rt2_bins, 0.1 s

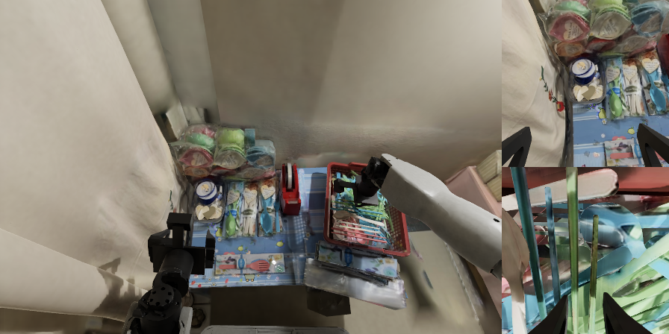R 563 -305 77, 0 0 -100, 98 -17 0, 28. L 353 218 329, 81 5 -58, -2 -99 -12, 88. Base. Camera 158 60 889, 56 2 -83, 1 -100 -2

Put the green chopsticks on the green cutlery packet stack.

0 128 128 127 128 128 128 172 128 128 128 128 128 128 6 128 128 128
